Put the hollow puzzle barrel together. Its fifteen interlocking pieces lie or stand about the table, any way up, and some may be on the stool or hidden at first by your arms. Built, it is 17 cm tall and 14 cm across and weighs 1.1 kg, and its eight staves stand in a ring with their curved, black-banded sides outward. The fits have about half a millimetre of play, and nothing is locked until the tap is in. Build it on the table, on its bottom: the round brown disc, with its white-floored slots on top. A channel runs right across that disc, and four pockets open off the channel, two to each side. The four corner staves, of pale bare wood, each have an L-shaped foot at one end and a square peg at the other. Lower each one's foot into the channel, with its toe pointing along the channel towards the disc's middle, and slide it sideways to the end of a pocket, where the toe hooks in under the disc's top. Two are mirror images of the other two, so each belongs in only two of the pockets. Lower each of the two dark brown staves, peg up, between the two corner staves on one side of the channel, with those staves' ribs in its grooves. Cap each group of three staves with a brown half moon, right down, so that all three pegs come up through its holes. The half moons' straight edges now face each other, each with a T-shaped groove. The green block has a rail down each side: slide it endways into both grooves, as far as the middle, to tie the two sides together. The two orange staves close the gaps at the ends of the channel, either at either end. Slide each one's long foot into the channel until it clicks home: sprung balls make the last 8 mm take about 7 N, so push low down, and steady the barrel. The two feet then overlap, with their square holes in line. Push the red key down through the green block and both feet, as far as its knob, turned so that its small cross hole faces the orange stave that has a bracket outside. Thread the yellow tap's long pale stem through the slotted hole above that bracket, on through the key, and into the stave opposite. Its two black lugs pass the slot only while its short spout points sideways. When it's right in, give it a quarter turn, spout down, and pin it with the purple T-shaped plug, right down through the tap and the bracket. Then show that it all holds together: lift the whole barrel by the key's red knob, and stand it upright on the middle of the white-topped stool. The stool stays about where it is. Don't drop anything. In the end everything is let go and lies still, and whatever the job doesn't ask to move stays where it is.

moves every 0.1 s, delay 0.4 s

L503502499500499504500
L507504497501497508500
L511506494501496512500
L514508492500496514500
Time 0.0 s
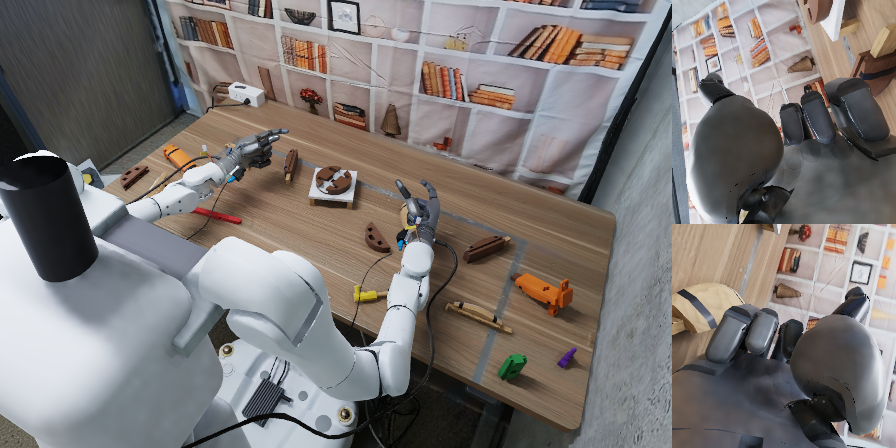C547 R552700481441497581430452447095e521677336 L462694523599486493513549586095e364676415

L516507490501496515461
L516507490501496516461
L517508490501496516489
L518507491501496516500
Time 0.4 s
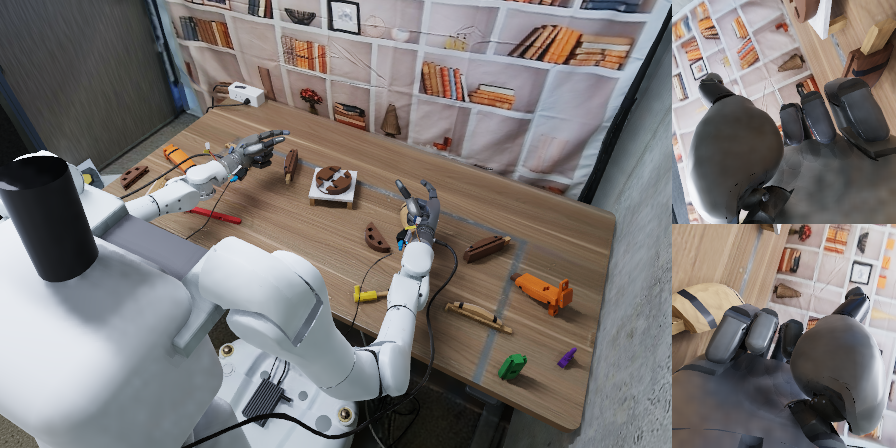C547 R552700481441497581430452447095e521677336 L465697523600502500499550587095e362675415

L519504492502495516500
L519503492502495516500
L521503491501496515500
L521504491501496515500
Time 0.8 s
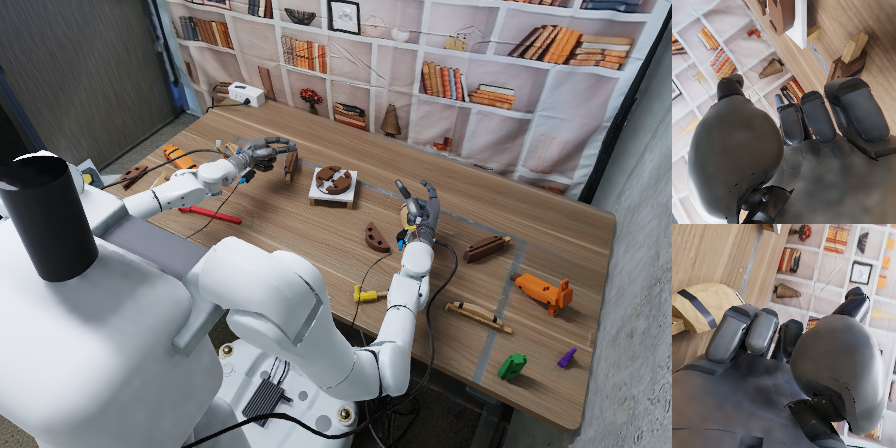C547 R552700481441497581430452447095e521677336 L471702520596526508480547586053e362674416

L521503492501496516500
L521503492501496516500
L522502493502495515500
L521503493502496514500
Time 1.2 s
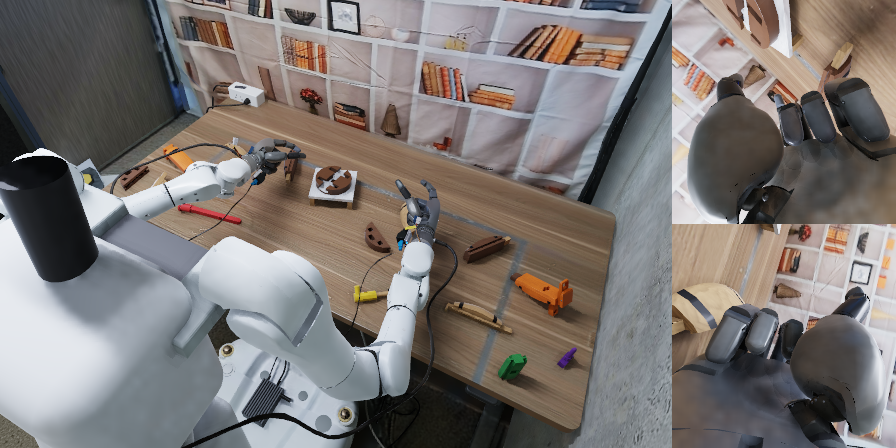C547 R552700481441497581430452447095e521677336 L475706518586549516462538584053e368674419

L516502494501498509500
L512501497501498507500
L509503498501497509500
L511503496500498508500
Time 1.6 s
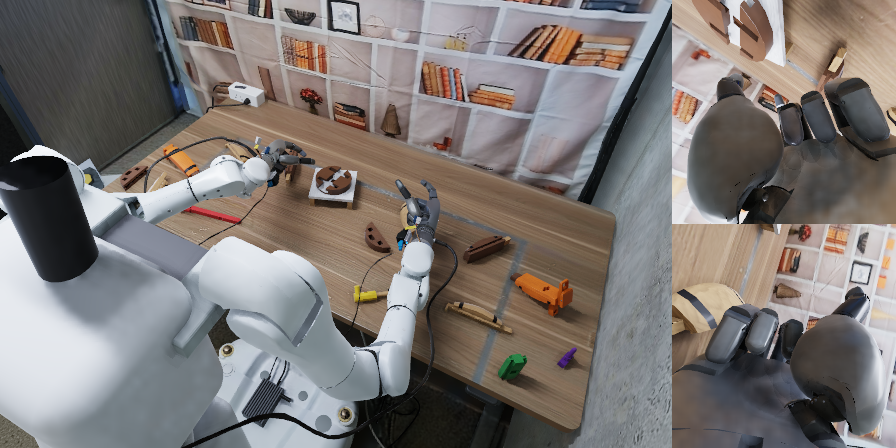C547 R552700481441497581430452447095e521677336 L482709515571567523449527581053e380674423

L511501496500498506500
L508501498501498506500e523500495
L509502497500498507500e524500493
L509506494499498506500
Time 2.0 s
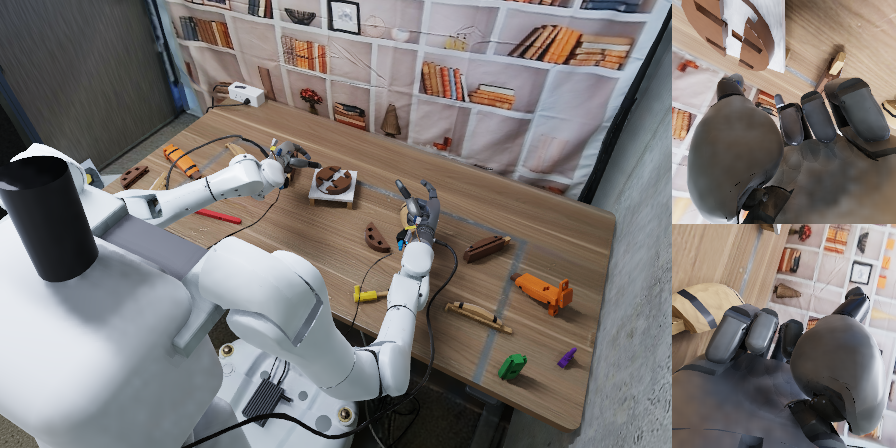C547 R552700481441497581430452447095e521677336 L485710514562574526443520580053e390673424

L507503497500499504500
L504501499
hold
hold
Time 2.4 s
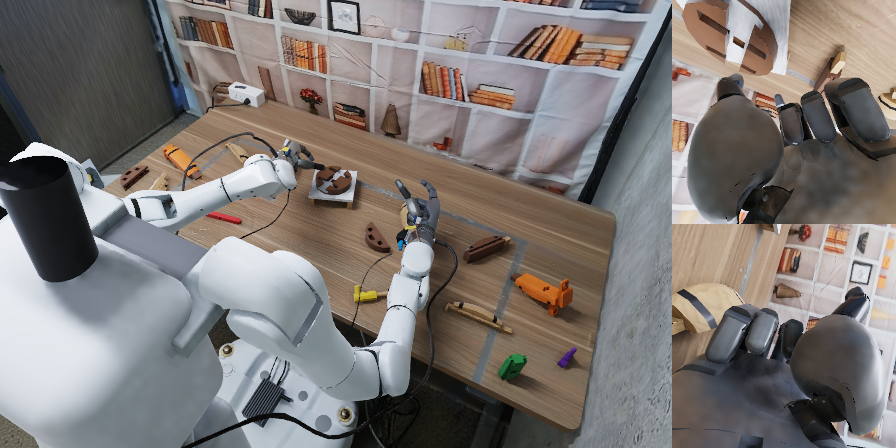C547 R552700481441497581430452447095e521677336 L487711514554579528439514578053e398673423

hold
hold
hold
hold
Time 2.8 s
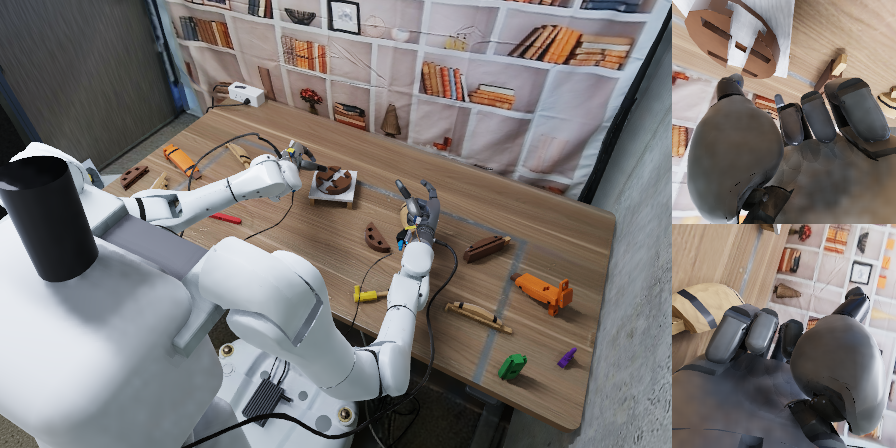C547 R552700481441497581430452447095e521677336 L488712513553580528438513578053e401672423

hold
L505507502
L510514504
L507511503
L505509503
L506510505e512500494
L507511503500499501500e513500492
L505513500
L502511501
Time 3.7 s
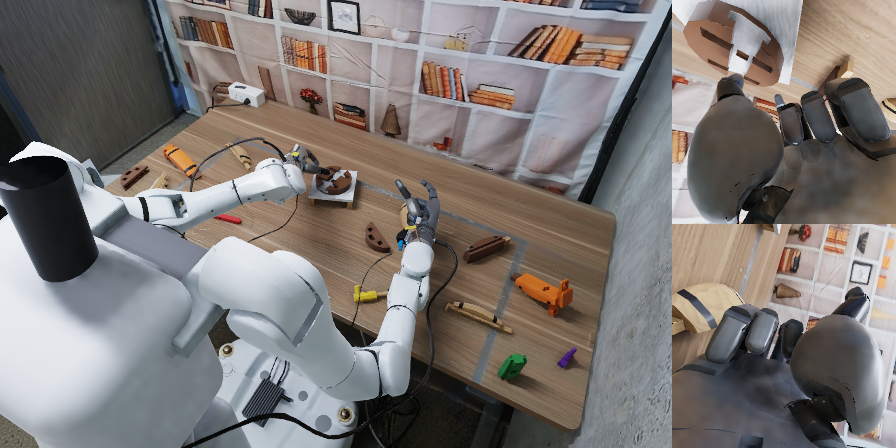C547 R552700481441497581430452447095e521677336 L491716515553580529438513578053e404671422

L501506504
L502505503
L502505502
L502506502
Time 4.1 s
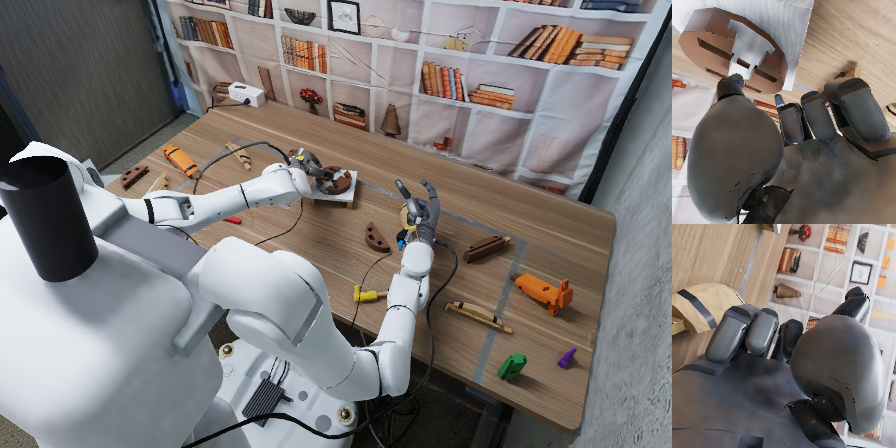C547 R552700481441497581430452447095e521677336 L493720516551581529438512577053e408671421

L502506502
L501503501500500499460e502502495
L501500500500500499460e501503495
L500502498499500499461
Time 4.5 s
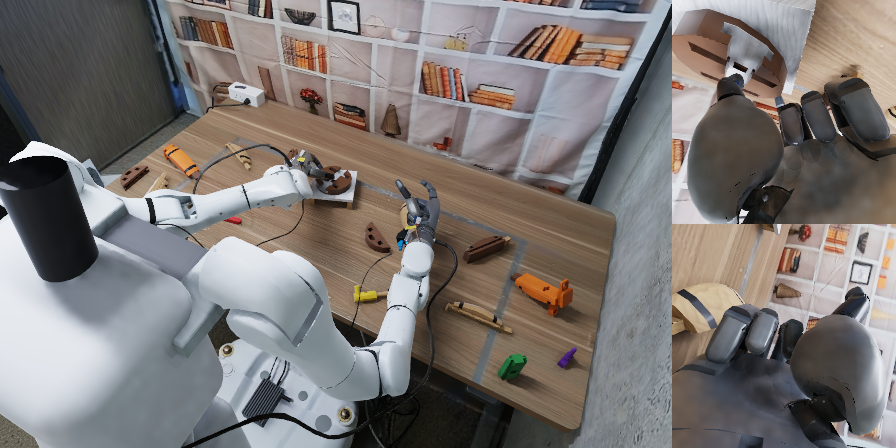C547 R552700481441497581430452447095e521677336 L493722517551581529438512577053e409670421

L501501499500501499461
L501501499500500500461
hold
hold
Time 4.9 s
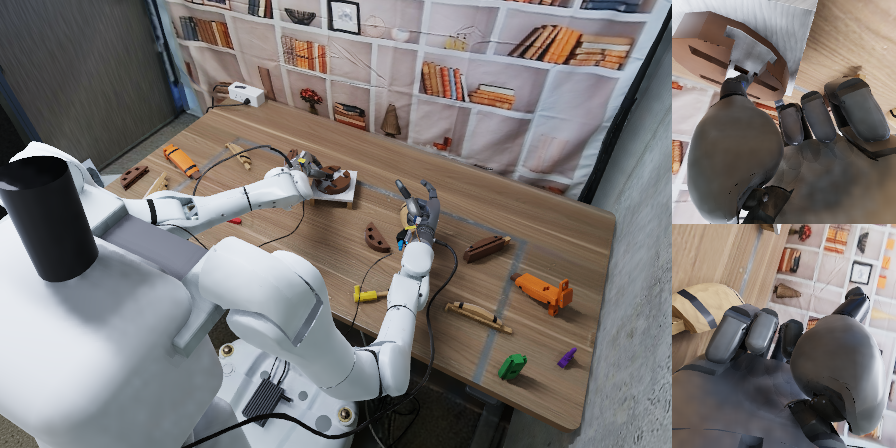C547 R552700481441497581430452447095e521677336 L493723517551580530437512577042e409671420

hold
hold
L499496500
L499492499
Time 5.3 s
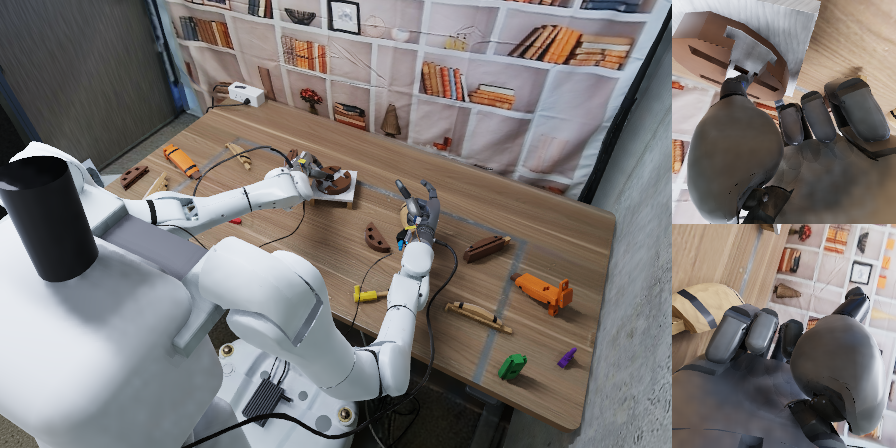C547 R552700481441497581430452447095e521677336 L494723517552580530438512577042e410671420

L499488499
L499485500
L499490501
L500495502
L499497502
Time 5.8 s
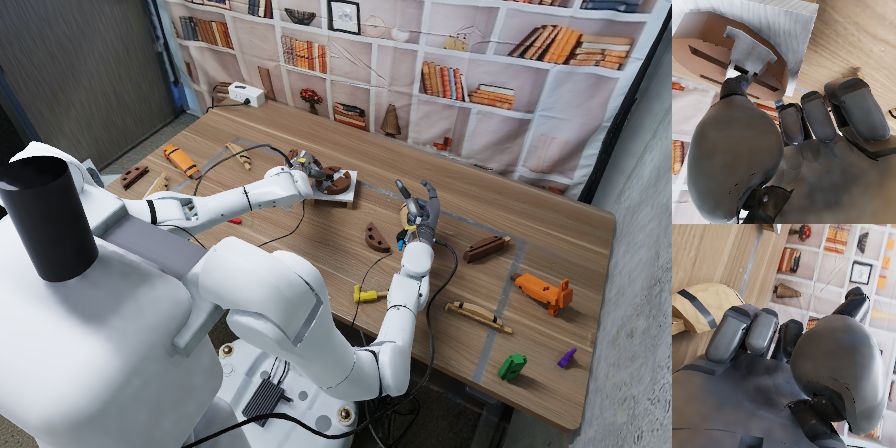C547 R552700481441497581430452447095e521677336 L494721516551581529438512577042e409671420

L499498502
L500498502
L500498502
L500497501
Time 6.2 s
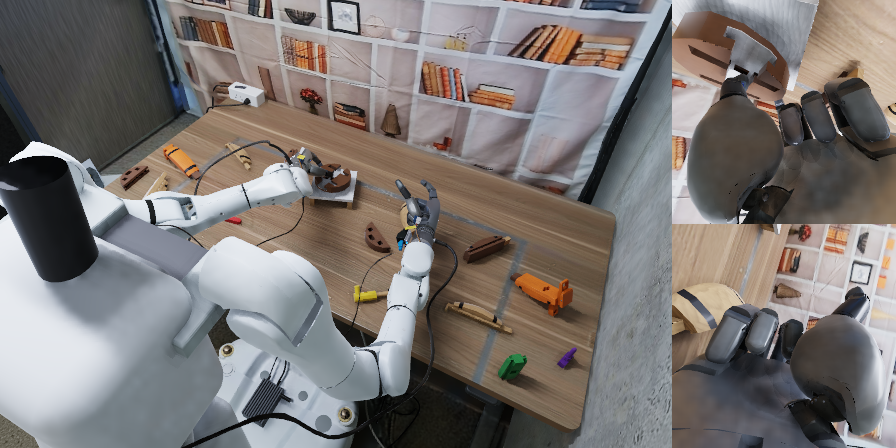C547 R552700481441497581430452447095e521677336 L493719516551581529438512577042e409671420

L500497501
hold
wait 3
L500500496500504500490
L499500492500508500490
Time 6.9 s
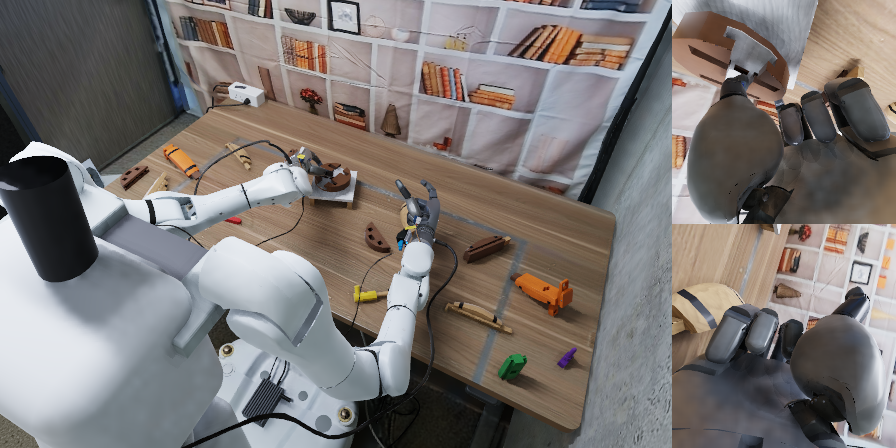C547 R552700481441497581430452447095e521677336 L493719516552581529438512577042e407671421

L498501489500511500490
L499502487500512500490
L499501485500513500490
L499501483500514500490
L499501482500515500490
L499502481500516500490
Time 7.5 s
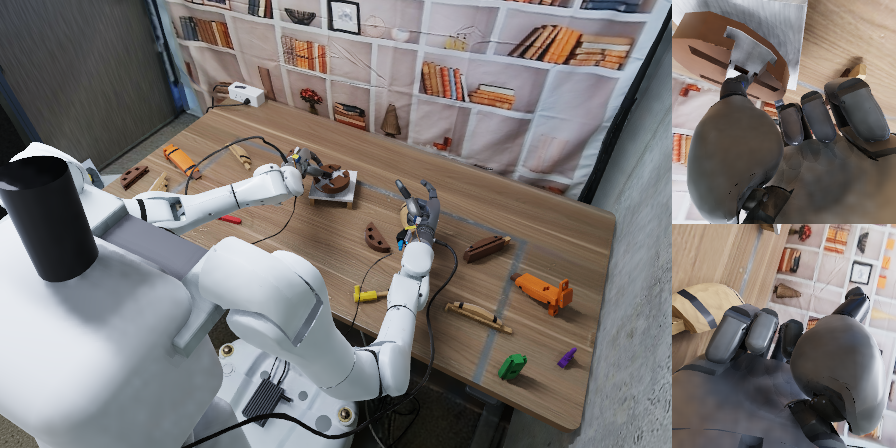C547 R552700481441497581430452447095e521677336 L493718513555580522448512585042e398672423

L498501481500517500490
L497502480500518501490
L497501480500518501490
L497501480500518500490
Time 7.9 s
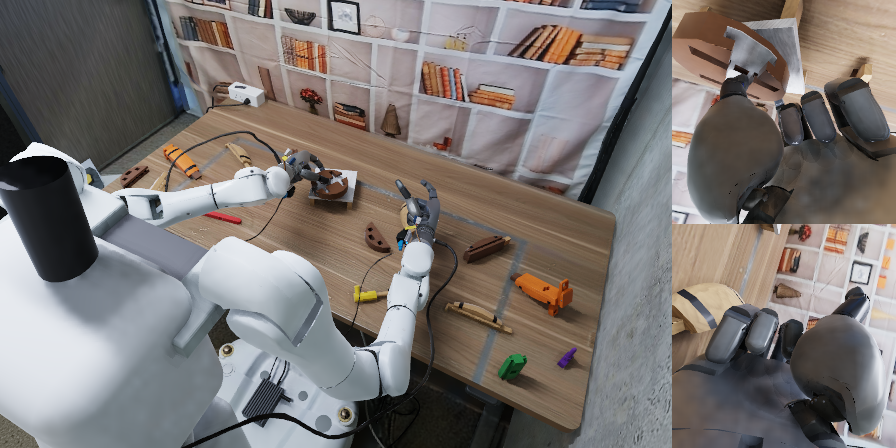C547 R552700481441497581430452447095e521677336 L493718508559580512465512593042e386672426

L498499482500518500490
L497501482500518501490
L497500482501518500490
L497500483501518500490
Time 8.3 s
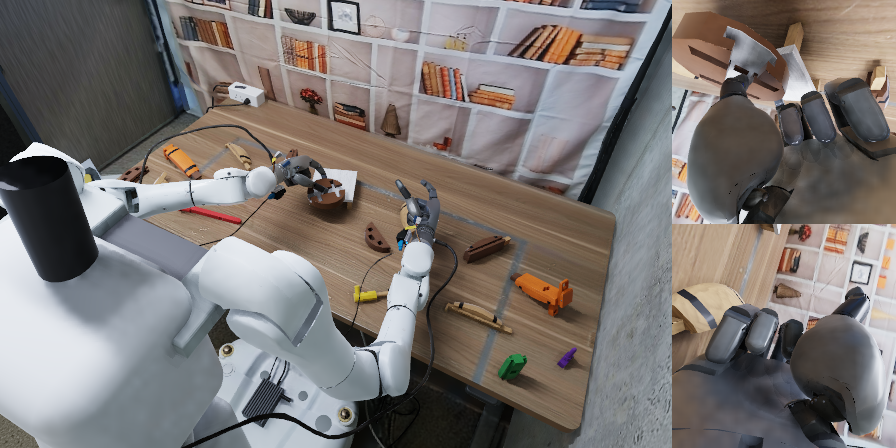C547 R552700481441497581430452447095e521677336 L493718499560580494493513599042e372668430

L496501484500517501490
L497501485500516501490
L498500486500516500490
L497502486500515500490
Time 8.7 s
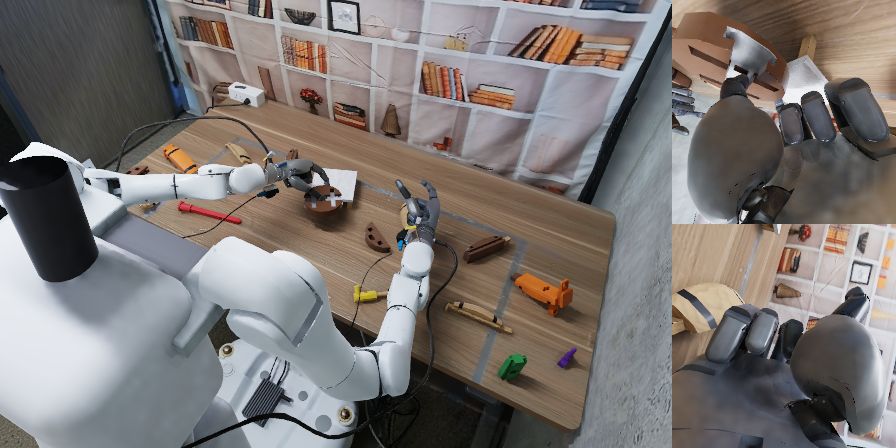C547 R552700481441497581430452447095e521677336 L492718490556580479519512597042e363662433

L496509487500513500490
L497514485500513501490
L497517485500512501490
L499515484500511500490
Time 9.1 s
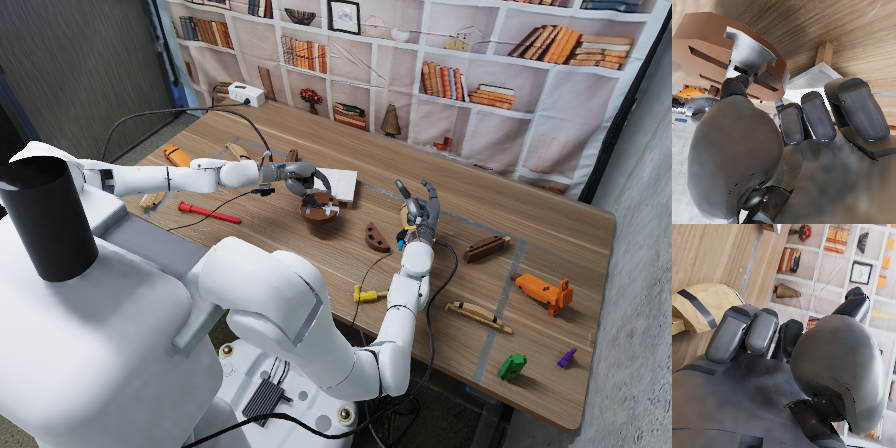C547 R552700481441497581430452447095e521677336 L492718484551580467539513591042e361659435

L499516486500509500490
L500515489499507500490
L501509493499504500490
L501508496500503500490
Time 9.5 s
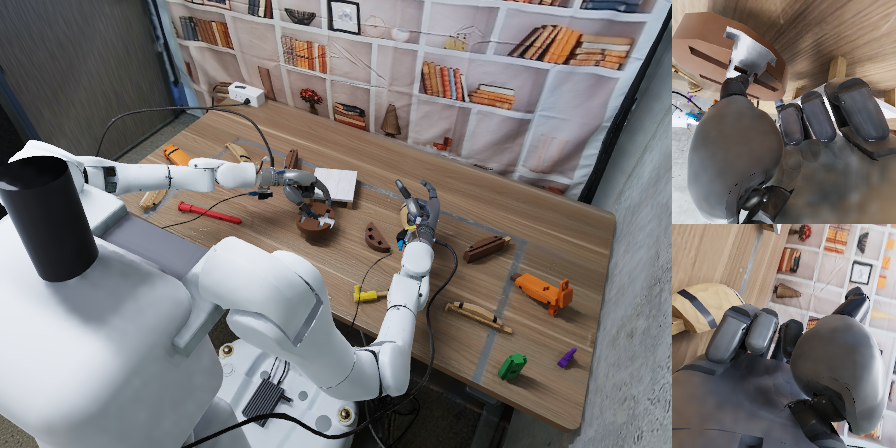C547 R552700481441497581430452447095e521677336 L490724477543580459557512582042e363658437

L501508497
L501509497
L501507498499501500490
L502505497
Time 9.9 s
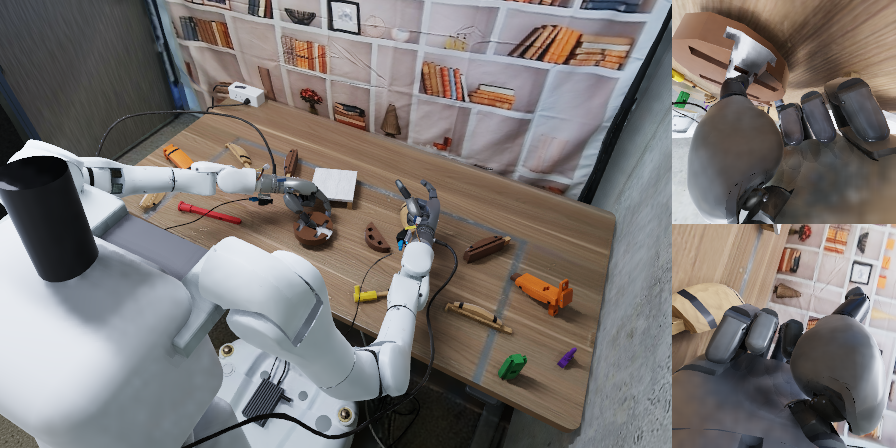C547 R552700481441497581430452447095e521677336 L490729474539580456562512577042e366659437

L502504498
L502503499
L502503499
L502504499
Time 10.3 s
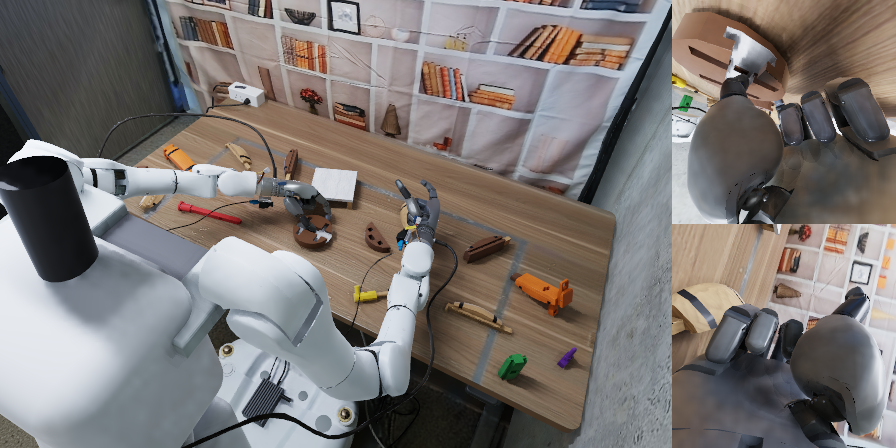C547 R552700481441497581430452447095e521677336 L489732473538580455563513576042e368660437

L502504499
L502502499
hold
hold
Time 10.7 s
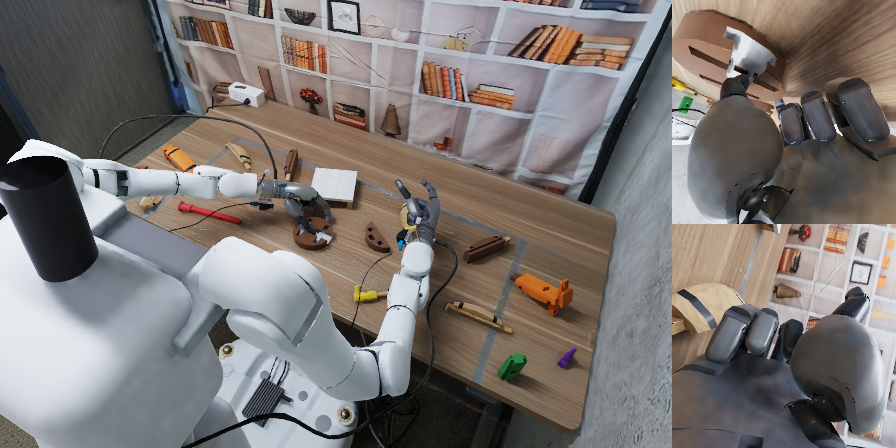C547 R552700481441497581430452447095e521677336 L489733473538580455563513576042e369660437

hold
hold
hold
hold
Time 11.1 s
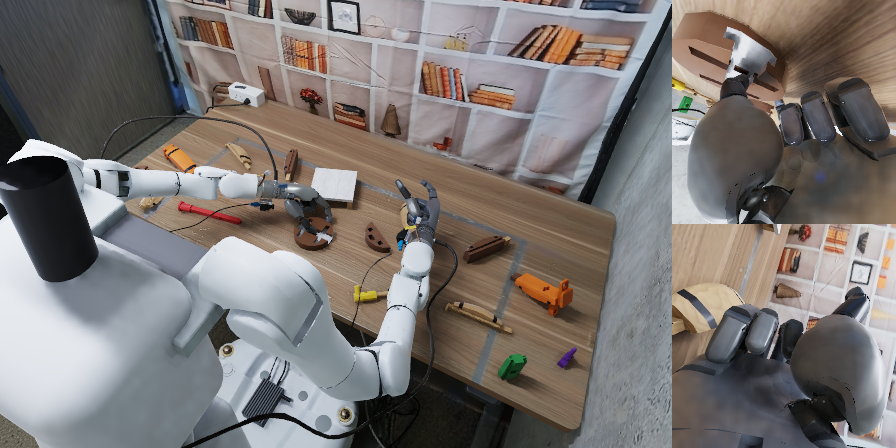C547 R552700481441497581430452447095e521677336 L490734473539580455564512576042e369661437

L500501499500500500517
L500500499500500500517
L500500499500500500514
L500500500
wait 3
L497486501
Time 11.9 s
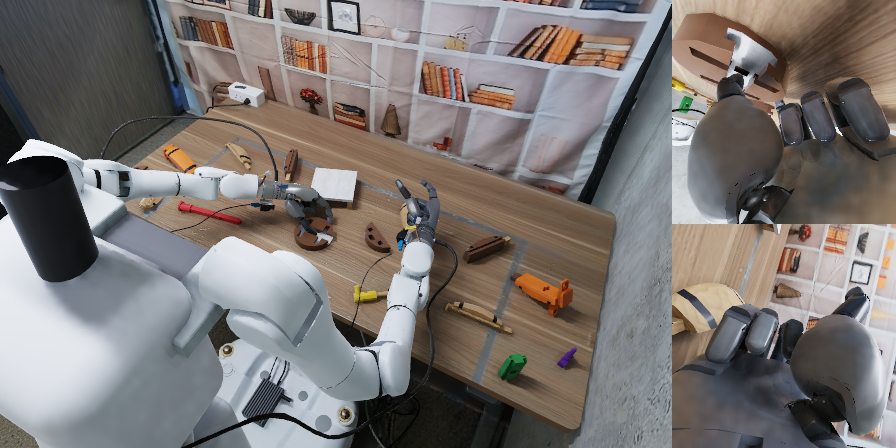C547 R552700481441497581430452447095e521677336 L490734473539580455564512576052e369660437

L494473501
L482463504502504502500
L471461505504508505500
L467466509505509506477
L468472509505510505477
L468478508505510506493
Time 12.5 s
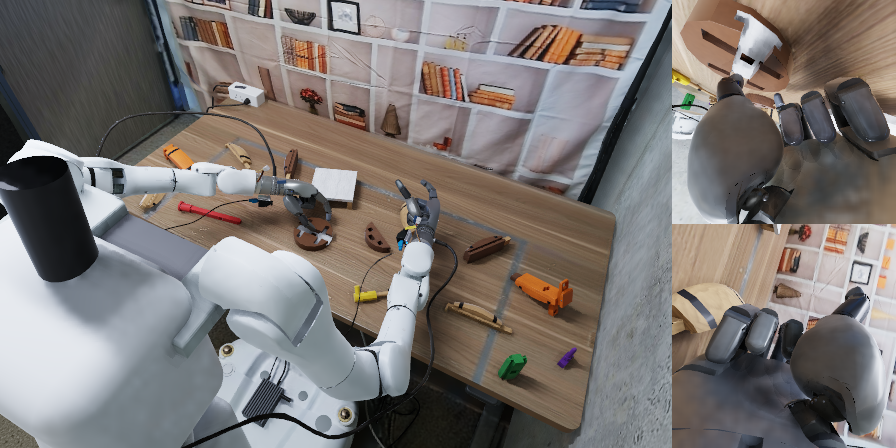C547 R552700481441497581430452447095e521677336 L488728472537580454565513575052e365658438

L480486508504505503500
L480486508504505503500
L472487504504509506500
L468485508505510506500
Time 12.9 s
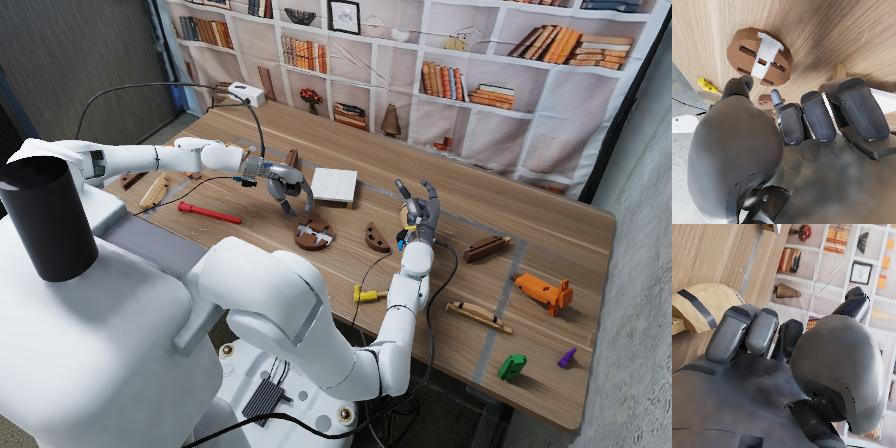C547 R552700481441497581430452447095e521677336 L473717473521586454574517565031e356649441

L467486510505510506500
L465488509505510507500
L468489509505509506500
L468491508505509506500
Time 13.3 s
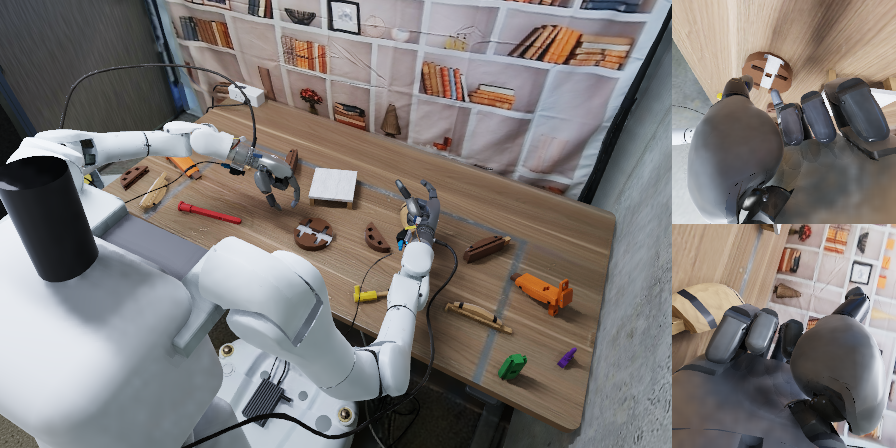C547 R552700481441497581430452447095e521677336 L463712474510589456580519557031e353643443

L465493508505510507500
L467494508504509506500
L467494509504509506500
L465495508505510507500
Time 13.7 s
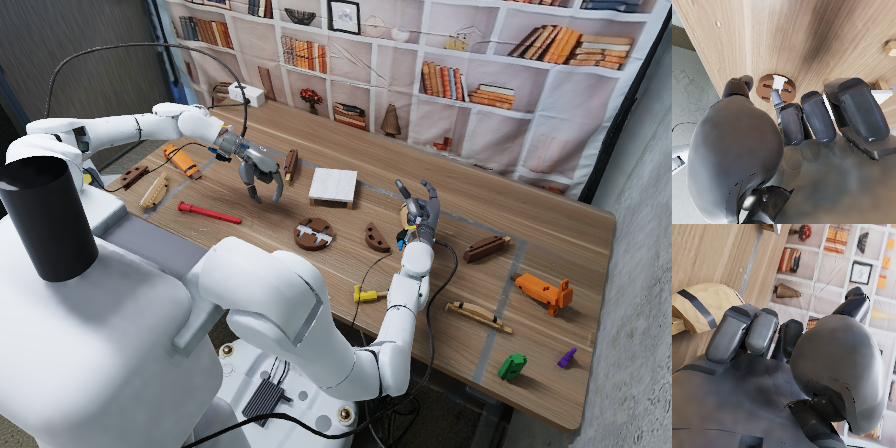C547 R552700481441497581430452447095e521677336 L450709476496592461586523546031e352638445

L468495508505509506500
L468496507505509506500
L465497507505510507500
L467497507504509506500
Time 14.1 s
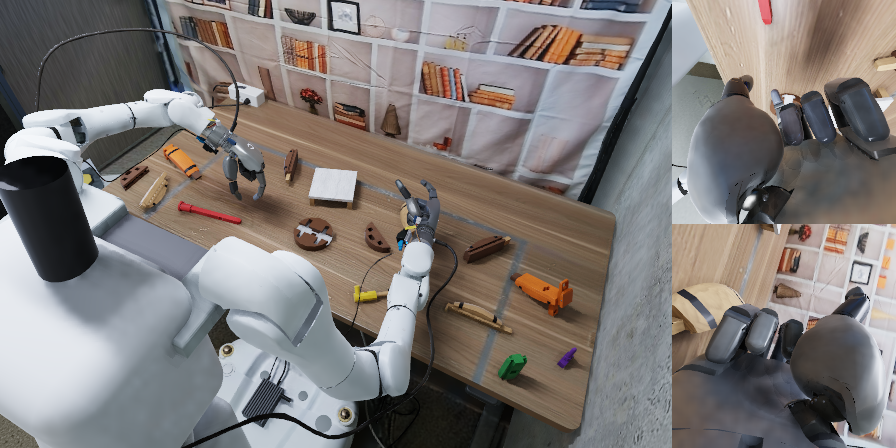C547 R552700481441497581430452447095e521677336 L436707478481593468589530534031e352634446

L467496507504509506500
L465497507505510507500
L468497507505509507500
L468498506505509506500
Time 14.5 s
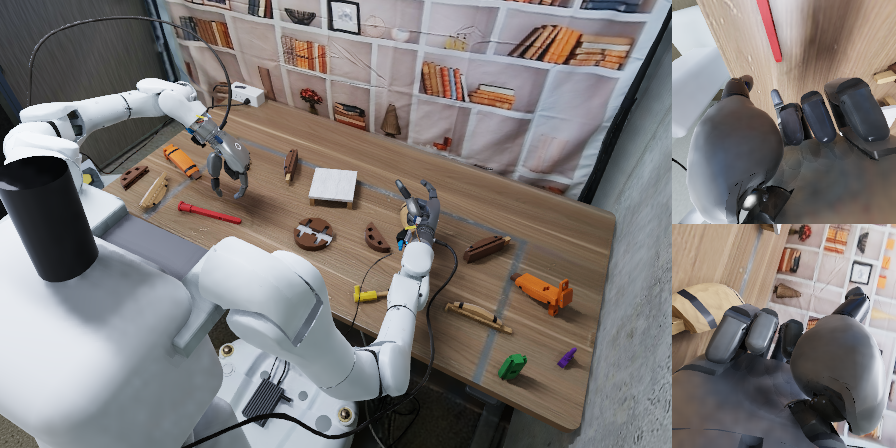C547 R552700481441497581430452447095e521677336 L423707479469592477590536524031e351631447

L465499506505510507500
L467500505504509507500
L467501505504510506500
L465502505504511507500
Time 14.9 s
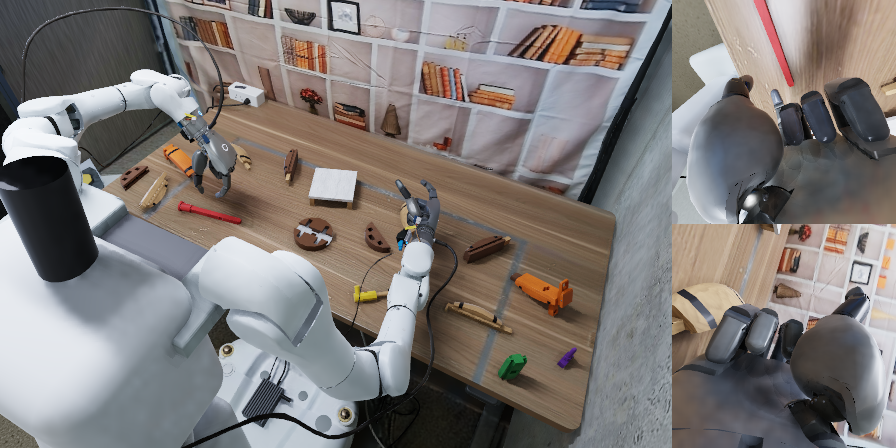C547 R552700481441497581430452447095e521677336 L410706481458590489589543513031e351628448

L467498506504510506500
L465498507505510507500
L464500507505510507500
L469503504504510506500
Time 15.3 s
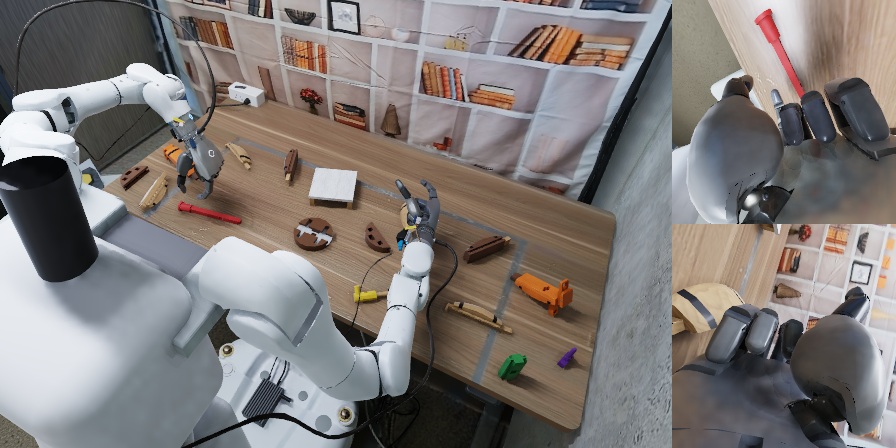C547 R552700481441497581430452447095e521677336 L396709482448586500585552504031e350622449

L471506503503510506500
L472508502503509505500
L476508500503507504500
L482507499502505503500
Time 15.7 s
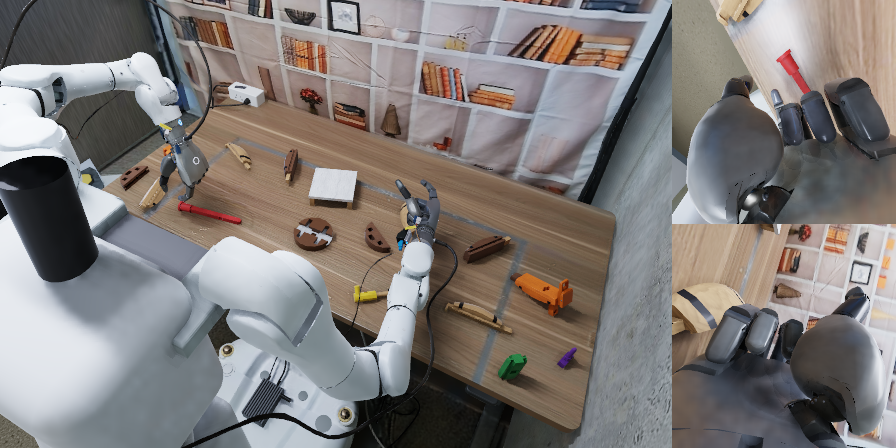C547 R552700481441497581430452447095e521677336 L382711485441579514580560495031e349612449

L487508499501504502500
L489507499501504502500e499493500
L491506499501503502500e500490500
L491502501501503502500
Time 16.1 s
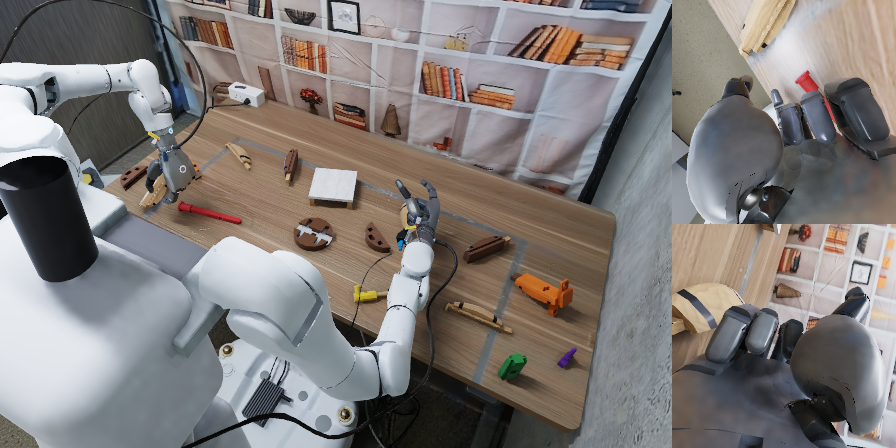C547 R552700481441497581430452447095e521677336 L372714486437574524574566489031e346610448

L494502502
L495503501501501501500
L494503500501502501500
L493504500e501491501
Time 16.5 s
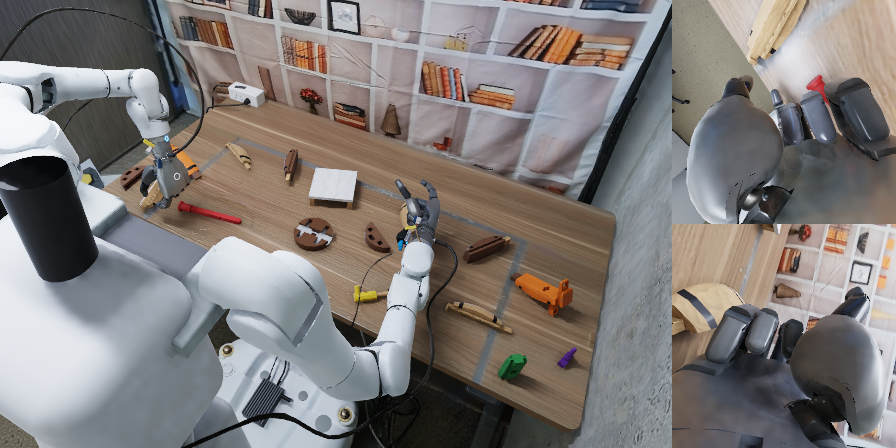C547 R552700481441497581430452447095e521677336 L368717486436572528571569487031e345610447

L495504498500501501500e503489502
L496499502
L500498502
L501498501
